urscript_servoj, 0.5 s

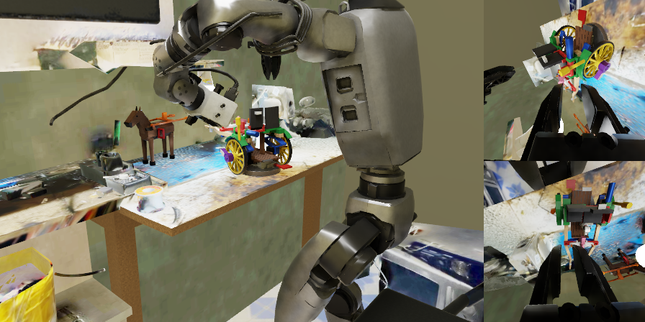R joints -142 -45 114 -5 39 -15 69, 234 -21 226, -3 0 -100, 28 96 -1, 14. L joints -93 91 -108 7 68 -50 56, 229 150 146, 10 -86 -49, 18 50 -85, 23. Camera -363 749 302, 64 -71 -29, -74 -67 0
servoj([-2.4721, -0.7821, 1.9909, -0.0809, 0.6856, -0.2659, 1.2053]) # right
rq_move(212) # right
servoj([-1.6291, 1.5953, -1.8885, 0.1234, 1.1803, -0.8731, 0.9808]) # left
rq_move(182) # left

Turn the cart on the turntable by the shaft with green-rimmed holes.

servoj([-2.4944, -0.8749, 2.0079, -0.1213, 0.6627, -0.3218, 1.2437]) # right
servoj([-1.7247, 1.4916, -1.8499, 0.1835, 1.1428, -0.9309, 0.8153]) # left
rq_move(181) # left
